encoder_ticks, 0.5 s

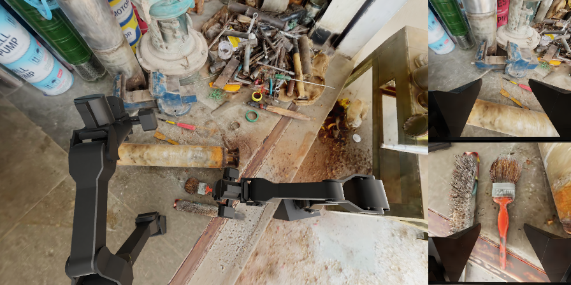R joints 76 92 48 -19 2 4, 89 36 27, 14 43 -89, 95 -32 0, 79. L joints 0 70 73 -43 0 0, 355 305 280, 77 0 -64, 0 -100 1, 86. Camera 37 90 766, 35 -8 -93, -15 -99 3
2918,3091,2589,1831,2076,2099,79,2048,2843,2882,1559,2049,2043,86

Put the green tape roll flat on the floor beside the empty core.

2918,3069,2614,1784,2075,2098,77,2048,2843,2882,1559,2049,2043,86
